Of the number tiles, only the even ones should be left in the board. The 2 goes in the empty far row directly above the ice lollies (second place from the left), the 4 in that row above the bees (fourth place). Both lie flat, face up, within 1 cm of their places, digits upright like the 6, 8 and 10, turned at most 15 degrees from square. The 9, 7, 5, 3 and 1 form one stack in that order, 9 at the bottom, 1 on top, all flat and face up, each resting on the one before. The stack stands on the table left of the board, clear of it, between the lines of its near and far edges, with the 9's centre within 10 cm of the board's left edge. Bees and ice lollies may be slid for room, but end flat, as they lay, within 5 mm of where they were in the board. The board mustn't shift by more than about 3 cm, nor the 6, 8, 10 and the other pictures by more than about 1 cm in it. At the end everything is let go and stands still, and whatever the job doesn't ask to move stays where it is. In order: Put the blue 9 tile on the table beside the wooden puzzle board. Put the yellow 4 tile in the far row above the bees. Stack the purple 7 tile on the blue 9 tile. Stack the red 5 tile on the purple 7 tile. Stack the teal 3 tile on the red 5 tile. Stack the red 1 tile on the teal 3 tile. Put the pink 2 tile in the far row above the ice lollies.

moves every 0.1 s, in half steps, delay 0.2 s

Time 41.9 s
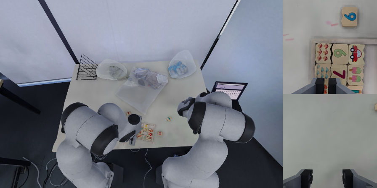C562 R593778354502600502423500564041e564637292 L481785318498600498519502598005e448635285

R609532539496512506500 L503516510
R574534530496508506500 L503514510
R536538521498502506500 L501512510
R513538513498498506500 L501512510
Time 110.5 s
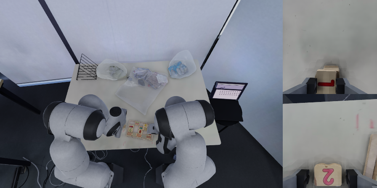C562 R527793319500600500400500500050e532640297 L456785331501600500520500598024e434635291

L510508507
L506506504
L502504502
hold
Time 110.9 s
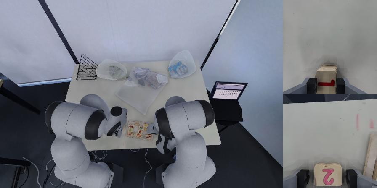C562 R527793319500600500400500500050e532640297 L457786332501600500518500598024e435635292

hold
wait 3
R500500500500500500480 L498500498500500502518
R500500500500500500480 L498500498500500502518
R500500500500498500493 L500500498500500502512
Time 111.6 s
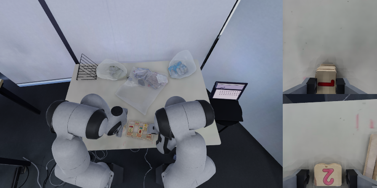C562 R527793319500600500400500500044e532640297 L457786332501600500518500598027e436636293

hold
hold
hold
R500500500500498500507
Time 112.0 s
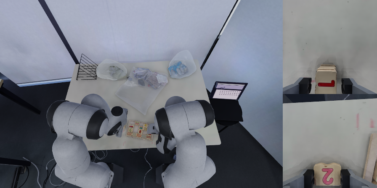C562 R527793319500600500400500500034e532640297 L457786332500600500518500598040e436636293

hold
R500482494 L496480494
R503464490 L495462490
R490446497500500500500 L481456490
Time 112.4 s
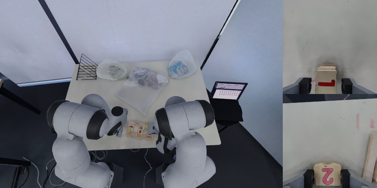C562 R527793319500600500400500500034e533640297 L457786332500600500518500598040e436635292

R477428506500502500500 L464452493
R450424528500508500500 L422444496
R430426547502512500500 L390438497
R408440571502518498500 L368432498
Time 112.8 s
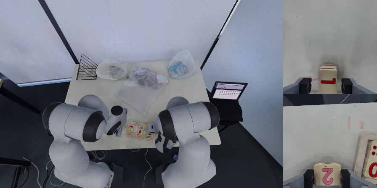C562 R524789320500600499400500500034e535637293 L455783332499600499517501598040e433633289

R393458584502520498500 L362430497
R381478589500520498500 L390438493
R375494590500522498500 L423450490
R383512585498520498500 L461464487
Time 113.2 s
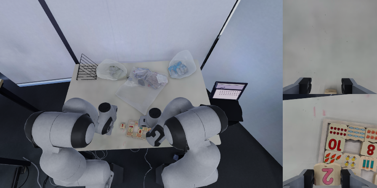C562 R509781329499600501400499506034e539633287 L438777333500600499516501599040e426629281

R391526580496520498500e464550569 L483476487
R421536562496516498500e471550566 L493484487
R448540548496512498500 L495488490
R477542532498508498500 L495490492
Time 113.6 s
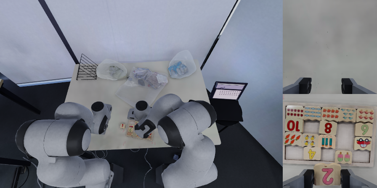C562 R490780341499600501401499514034e533637292 L431773333499600499517501599040e425627274

R496542522498506498500 L495490492
R507534515 L492490493
R511526513 L494490496
R509516513 L496494498
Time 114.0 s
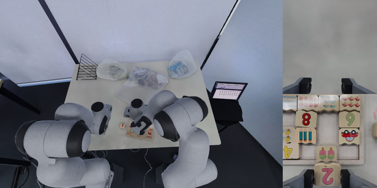C562 R484786344499600499402499517034e530642299 L431772332500600499517501598040e425626273

R509506513
R507500513
R509498513
R509498513
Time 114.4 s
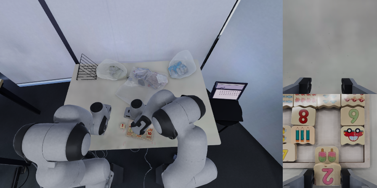C562 R485789344499600498402500518034e529644301 L430771332500600500518500598040e425626271

R509498513
R509498511
R506498506
hold
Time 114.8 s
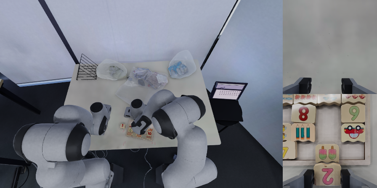C562 R485789345500600499402500518034e529644301 L430771332500600500518500598040e425626271

hold
hold
hold
hold
